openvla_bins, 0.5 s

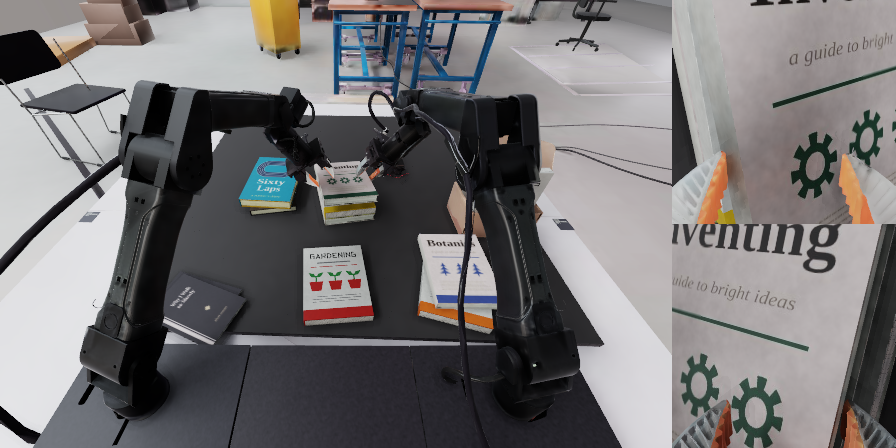R 81 -132 766, -60 48 64, 78 18 60, 42. L -34 -121 750, 53 44 72, 83 -45 -33, 44. Camera 539, 0 -72 -70

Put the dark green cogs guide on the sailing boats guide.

132 136 151 131 129 129 119 127 138 152 128 127 126 120
